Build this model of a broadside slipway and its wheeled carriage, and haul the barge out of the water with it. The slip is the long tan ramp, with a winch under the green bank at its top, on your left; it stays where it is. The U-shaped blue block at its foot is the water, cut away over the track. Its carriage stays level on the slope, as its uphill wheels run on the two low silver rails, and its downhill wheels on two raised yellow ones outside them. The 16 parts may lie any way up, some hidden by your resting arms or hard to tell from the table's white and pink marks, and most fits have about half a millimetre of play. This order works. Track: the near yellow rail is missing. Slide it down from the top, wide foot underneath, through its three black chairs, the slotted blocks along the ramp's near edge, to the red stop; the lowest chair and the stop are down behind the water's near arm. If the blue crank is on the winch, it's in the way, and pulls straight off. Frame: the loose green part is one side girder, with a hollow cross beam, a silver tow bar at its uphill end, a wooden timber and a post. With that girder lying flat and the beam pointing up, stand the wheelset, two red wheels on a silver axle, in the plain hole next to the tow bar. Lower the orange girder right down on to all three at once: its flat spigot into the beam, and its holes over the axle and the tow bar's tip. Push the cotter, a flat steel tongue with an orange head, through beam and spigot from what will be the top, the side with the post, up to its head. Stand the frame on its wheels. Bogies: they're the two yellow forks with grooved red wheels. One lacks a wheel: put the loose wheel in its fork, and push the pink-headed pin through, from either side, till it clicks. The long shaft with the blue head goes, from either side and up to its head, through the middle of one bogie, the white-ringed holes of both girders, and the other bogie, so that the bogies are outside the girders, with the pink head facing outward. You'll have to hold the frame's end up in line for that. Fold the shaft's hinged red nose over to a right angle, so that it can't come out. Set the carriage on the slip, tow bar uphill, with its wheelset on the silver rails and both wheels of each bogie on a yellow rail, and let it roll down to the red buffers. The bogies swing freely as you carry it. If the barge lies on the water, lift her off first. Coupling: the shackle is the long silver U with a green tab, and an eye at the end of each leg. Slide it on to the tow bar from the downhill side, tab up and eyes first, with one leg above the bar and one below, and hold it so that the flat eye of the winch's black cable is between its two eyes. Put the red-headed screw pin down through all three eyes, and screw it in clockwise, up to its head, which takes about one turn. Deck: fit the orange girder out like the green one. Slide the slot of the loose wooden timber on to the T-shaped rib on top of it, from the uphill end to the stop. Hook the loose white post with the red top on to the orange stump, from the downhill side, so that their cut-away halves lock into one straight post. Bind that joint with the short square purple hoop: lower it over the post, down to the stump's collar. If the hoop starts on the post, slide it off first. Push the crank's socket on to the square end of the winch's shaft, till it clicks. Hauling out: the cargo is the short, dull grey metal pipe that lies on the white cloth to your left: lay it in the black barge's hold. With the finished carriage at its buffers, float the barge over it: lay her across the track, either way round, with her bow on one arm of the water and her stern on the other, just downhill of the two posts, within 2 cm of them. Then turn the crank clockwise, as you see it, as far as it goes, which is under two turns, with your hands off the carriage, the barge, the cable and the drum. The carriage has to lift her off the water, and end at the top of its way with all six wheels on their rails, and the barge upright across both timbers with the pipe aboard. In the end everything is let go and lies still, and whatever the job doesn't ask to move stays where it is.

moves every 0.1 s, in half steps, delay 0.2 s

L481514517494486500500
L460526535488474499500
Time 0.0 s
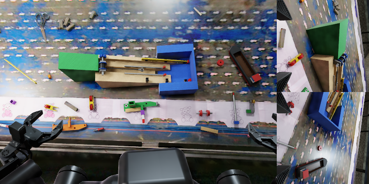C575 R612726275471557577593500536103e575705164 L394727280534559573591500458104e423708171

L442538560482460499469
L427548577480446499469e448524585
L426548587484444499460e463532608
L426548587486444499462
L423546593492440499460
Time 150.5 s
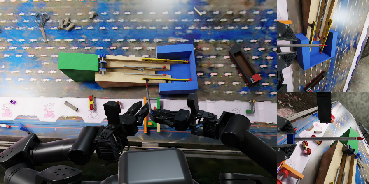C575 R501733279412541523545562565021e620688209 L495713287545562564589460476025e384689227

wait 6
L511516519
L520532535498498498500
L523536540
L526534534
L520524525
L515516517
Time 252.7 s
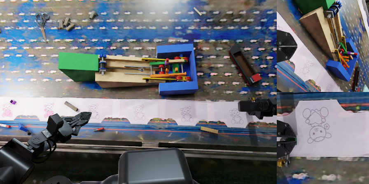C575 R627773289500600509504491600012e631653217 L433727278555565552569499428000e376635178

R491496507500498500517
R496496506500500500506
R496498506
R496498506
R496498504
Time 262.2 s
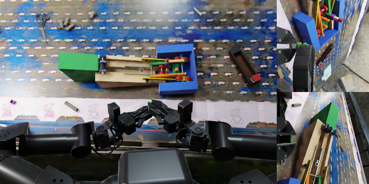C575 R501722290437548561578540549017e623671234 L504731285577541549564451440009e378671239

hold
R500500500500500500514
R500500500500500500513
R500500500500500500511
R500500500500500500505
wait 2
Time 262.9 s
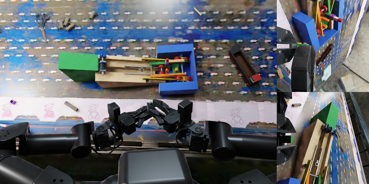C575 R501722290437548561578540549028e624670233 L504731285577541549564451440009e378671239

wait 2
R511492491
R519484481
R534478470
R543474463
R538480467
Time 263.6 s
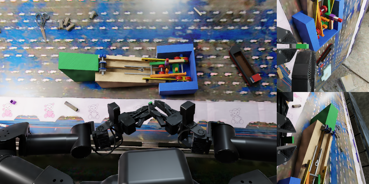C575 R503719287436548561577540549029e626667230 L504731285577541549564452440009e378671239

R528486476
R515496487
R506502494
R502504498
hold
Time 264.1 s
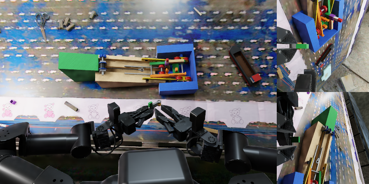C575 R509715282437548561577540549029e630660221 L504731285577541549564452440009e378670239

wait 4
R502500500486504505500 L498498500509506509492
R502500502471510508500 L496498502517510515492
R501488512461516513500 L492496505528516524492
R499486514451520517500 L490496505536520533492
R497480518449524517500 L489492509540522535492
R497478520449526515500 L491490509540522533492
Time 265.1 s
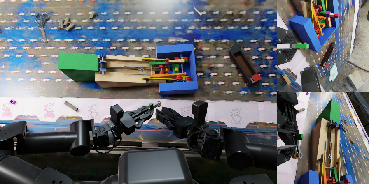C575 R510717281438561549577559523029e629659224 L503731285575545548562475426009e378668239

R497480520449528511500 L489492509538524533492
R500482522449530509500 L490494505536524533492
R497482520449532507500 L492492505528518526492
R499484522450534505500e477524551 L496494502519514517492e496496496
R497482518450536501500e468536556 L498498500509508509492e496502494
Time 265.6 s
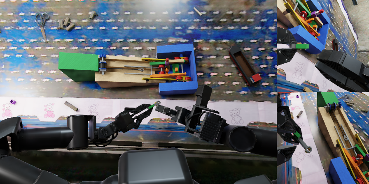C575 R510716283443577529570564467029e626660233 L501730286572550549547518413009e377663241

R497488516448538500500
R491486513448538498500 L496504498
R495486518450540493500e425586567
R487488507460532497500
R488490505474524500500
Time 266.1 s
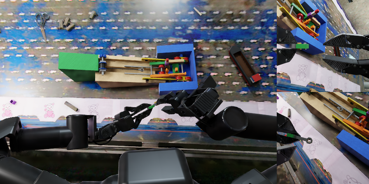C575 R512714286454588507551533421029e617668247 L501729287572550549543523413009e377663240

R496494506488512499500
R496494504e485516507
R498496502e492514499
R496500498
hold
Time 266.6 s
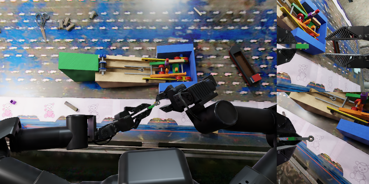C575 R510712286455589502543523413029e609676253 L500730286572550548543523413009e377663240

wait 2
R486520503
R474542502
R470552498e474548494
R472550496498500502500e475550488
R477540490
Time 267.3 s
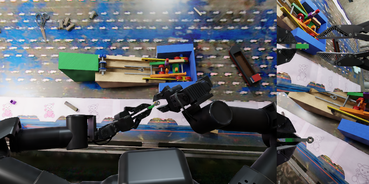C575 R507718288455589503543525413029e607679253 L500730286571551548543523413009e377663240

R486528495
R492512499
R496506500
hold
hold
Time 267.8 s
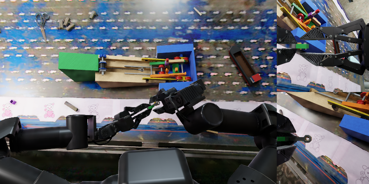C575 R504724287454589501542523412029e604685252 L500730286571551548543523413009e377663240

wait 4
R500500500500500500471
R500500500500500500471
R500500500500500500480
R500498500500500500492
R500498500500500500492
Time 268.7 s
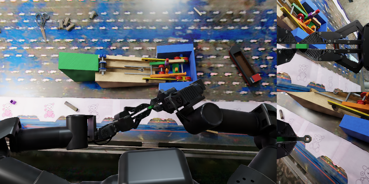C575 R503724287454589501542523412009e604685252 L500730287571551548543523413009e377663240

R500500500500500500492
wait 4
L502500500500500500514
L502500500500500500514
L500500500500500500512
L500500502500500500505
hold
hold
